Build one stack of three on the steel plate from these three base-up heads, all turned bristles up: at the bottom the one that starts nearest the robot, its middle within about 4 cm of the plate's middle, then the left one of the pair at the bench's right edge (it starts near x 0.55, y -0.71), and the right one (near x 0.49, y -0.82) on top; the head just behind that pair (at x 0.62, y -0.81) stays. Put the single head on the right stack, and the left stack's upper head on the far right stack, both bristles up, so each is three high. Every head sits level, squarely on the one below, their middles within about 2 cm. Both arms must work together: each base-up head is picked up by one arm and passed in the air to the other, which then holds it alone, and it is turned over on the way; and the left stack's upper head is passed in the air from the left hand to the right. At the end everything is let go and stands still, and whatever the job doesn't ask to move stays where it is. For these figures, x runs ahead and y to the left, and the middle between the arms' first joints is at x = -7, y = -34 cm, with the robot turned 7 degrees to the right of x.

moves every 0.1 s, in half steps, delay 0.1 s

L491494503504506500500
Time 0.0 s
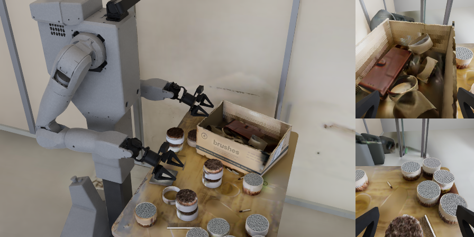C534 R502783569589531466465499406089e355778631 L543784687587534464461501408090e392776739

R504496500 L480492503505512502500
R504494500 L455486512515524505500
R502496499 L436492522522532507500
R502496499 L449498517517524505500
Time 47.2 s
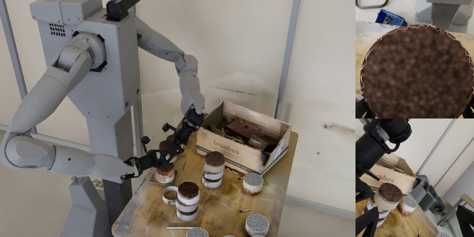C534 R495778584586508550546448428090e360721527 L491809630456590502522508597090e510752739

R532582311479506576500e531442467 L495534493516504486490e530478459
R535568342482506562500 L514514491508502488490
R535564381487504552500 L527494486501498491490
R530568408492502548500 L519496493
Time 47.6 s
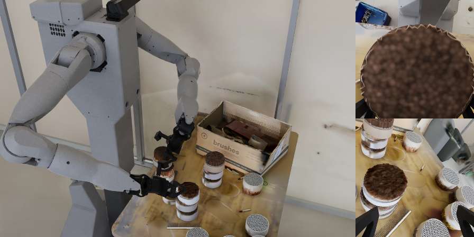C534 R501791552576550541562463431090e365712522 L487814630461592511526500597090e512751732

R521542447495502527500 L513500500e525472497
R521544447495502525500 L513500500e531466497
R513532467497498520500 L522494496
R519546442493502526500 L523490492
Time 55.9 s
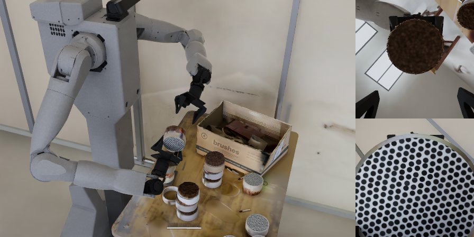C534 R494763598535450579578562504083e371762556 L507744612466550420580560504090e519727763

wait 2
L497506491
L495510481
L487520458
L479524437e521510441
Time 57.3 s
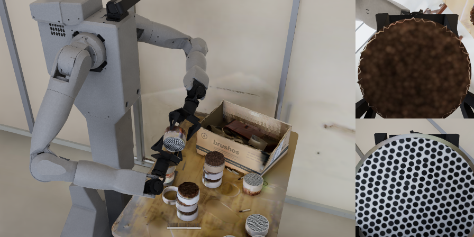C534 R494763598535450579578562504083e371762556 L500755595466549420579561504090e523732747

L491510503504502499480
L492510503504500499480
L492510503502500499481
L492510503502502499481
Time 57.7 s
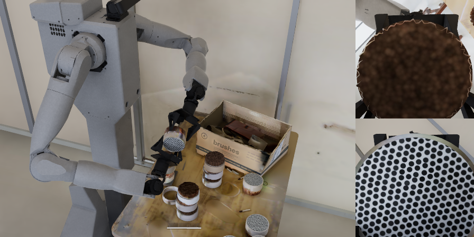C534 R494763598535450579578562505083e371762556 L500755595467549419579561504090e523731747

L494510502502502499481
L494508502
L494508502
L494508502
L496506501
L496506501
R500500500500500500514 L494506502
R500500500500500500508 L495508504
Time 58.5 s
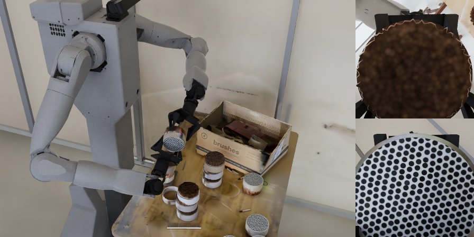C534 R494763598535450579578562505084e371762556 L500755595467549419580560504090e523731747

R500500500500500500506 L497508503
L496502501
hold
hold
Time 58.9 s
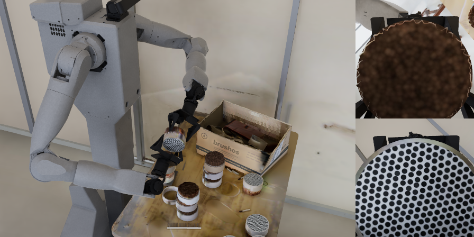C534 R494763598536450579578563505090e371762556 L500756596467550420580560504090e523731747

R493508498 L502498499
R488516496 L504496499
R474536488 L508488497502498499490
R463554482 L514480497
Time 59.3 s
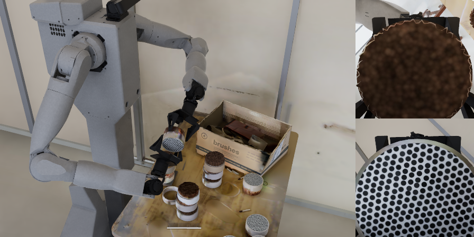C534 R493763598534449579579561505090e370762556 L499755596466550421580560504090e523731747

R456568457 L521472509513490501490
R453578436 L521468522522484502490
R464564443496500506500 L517470541532480505490e521450516
R481548460494500507500 L506480551535478508490e522444520
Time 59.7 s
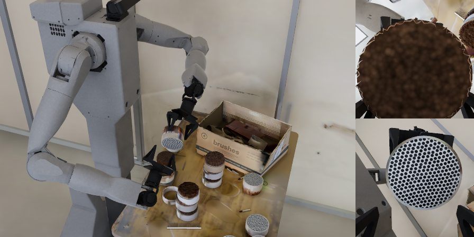C534 R485772588534447578580559506090e368761555 L499756600469562428576562519090e524729747

R489530487 L494502553538476510490
R494522500 L493522550540474509490
R496520506 L489538545541474513490
R496518506 L489544540541476513490
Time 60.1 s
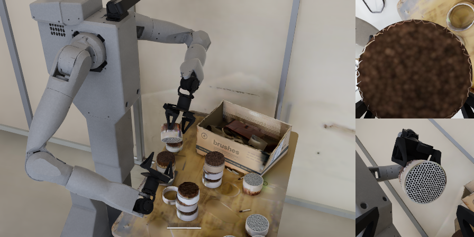C534 R483775584534448578580560506090e367759553 L497762612474580446566556550090e527723749

R498518507 L494546534540476511490
R498518507e500490489 L491546529540476511490
R499512503e501490487 L491548522542474510490
R498506501 L491552521542474510490
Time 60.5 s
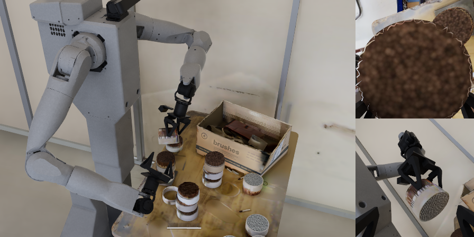C534 R483776586534448579579561506090e367759553 L494775623473591470551540576090e528723746

R500500496 L493554515540476511490e492538456
L493556511540476511490e486548456
R499504503 L492560507538476511490
L482562509536478512490
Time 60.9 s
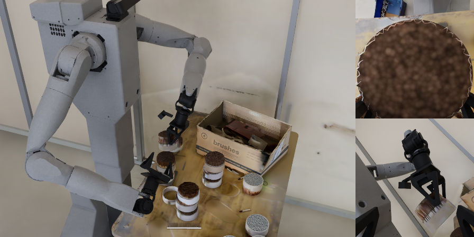C534 R483776585534449579579561505090e367758552 L493790628469595498534513593090e527729738

L492548496524482508490
Re503490486 L502540489517486506490
Re505488485 L505536490510492503490
L505532490504494500490e486526486
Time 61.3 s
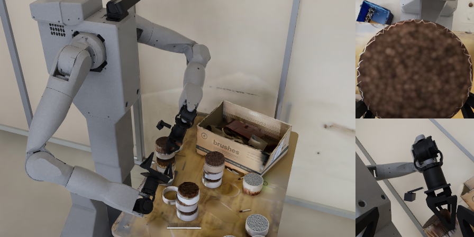C534 R483777586534449579579562506090e368758552 L491800630463593509526501597090e525734732

R503498497 L505518490e487522494
L499510492
L502500493500498500514
L503496490
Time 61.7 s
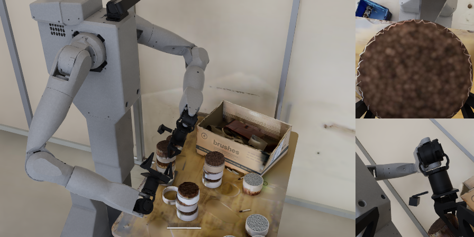C534 R483777585534449579579561505090e368757551 L492804629463592510524500597090e523737731

L503494490
L503494490
L504494492
L502494493
L502494493
L502496495
L502496495
L501498497
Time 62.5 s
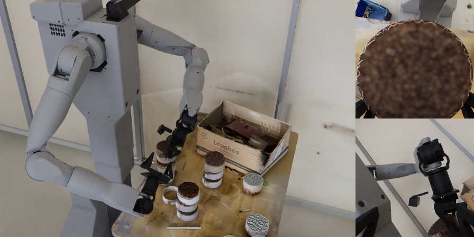C534 R483777585534449579579561505090e368757550 L491804629463592510525499597091e523737731

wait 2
L504500499
L506500498
L510502498
L514504497
L520494497
L524482495
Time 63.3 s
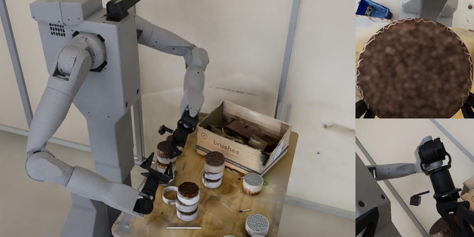C534 R483777585534449579579561505090e368757550 L493804628462592509524500597091e524736730

L525454497
L527432498
L527418505497496499500
L526418514497490499500
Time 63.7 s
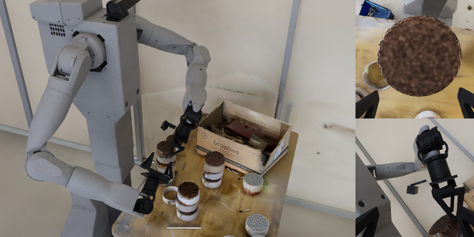C534 R483777585534449579579561505090e368757550 L496792625461592508524502597091e525732732

L528438536496478500500
L529454549492468503500e507456587
L526472565489460506500e492462616
L528486575491458505500
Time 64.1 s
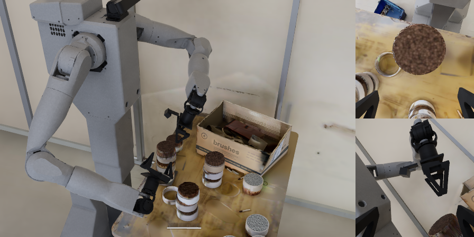C534 R483777585534449579579561505090e368757550 L499781632458591495504508600091e526726743

L524490553494470502500
L513498557495470504500
L502502540495478504500
L502494546494474507500
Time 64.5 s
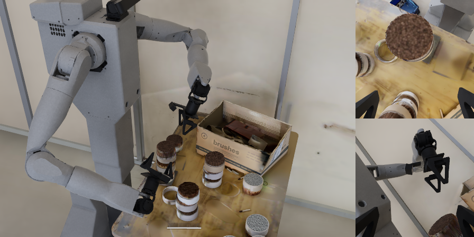C534 R483777585534449579579561505090e368757550 L503778639460589480484515598091e522723760

L513498540497478503500
L514494550493472505500
L508496538495478504500
L505492547494472507500
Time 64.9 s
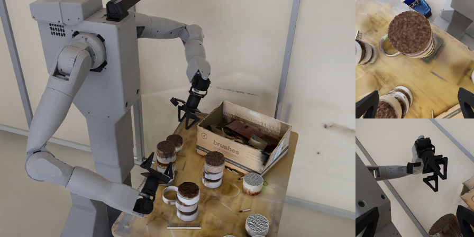C534 R483777585534449579579561505090e368757550 L506776645462587470469519593091e518721770

L510498539497478503500
L512492549493472505500
L509496537497478503500
L506488545494472507500
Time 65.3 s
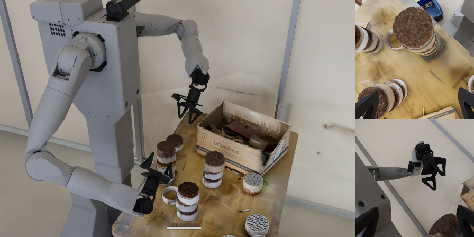C534 R483777585534449579579561505090e368757550 L508773652466584457451523584091e510718783

L508494538497480503500e460490549
L508490546493474505500e450482561
L509490554494466507500
L503492548495472508500
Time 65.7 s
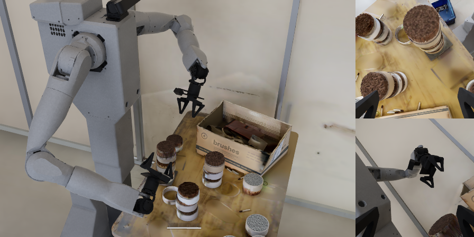C534 R483777585534449579579561505090e368757550 L511770657472580447438527574091e504715791

L507498542500482504500
L505500519500492500500
L496500506
L495504504
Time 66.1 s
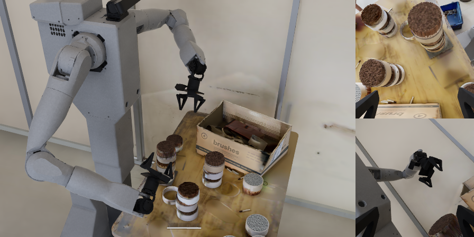C534 R483777585534449579579561505090e368757550 L512768663476579443429526566091e498711799

L500506504
L500504504
L497502503
hold
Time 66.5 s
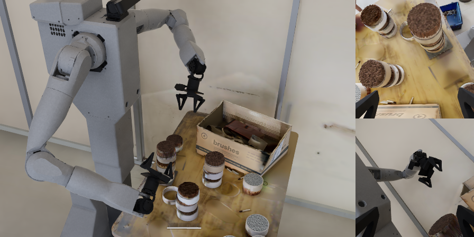C534 R483777585534449579579561505090e368757550 L512768663476579443429526566091e498711799

hold
hold
hold
hold
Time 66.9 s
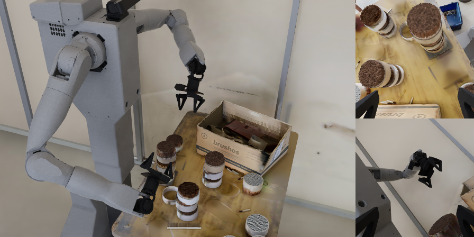C534 R483777585534449579579561505090e368757550 L512768663476579443429526566091e498711799

hold
hold
hold
hold
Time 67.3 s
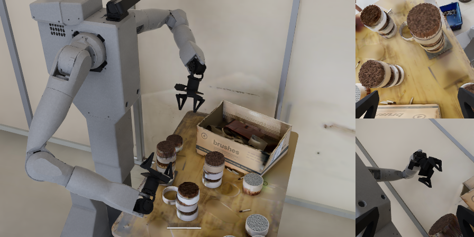C534 R483777585534449579579561505090e368757550 L512768663476579443429526566091e498711799

done
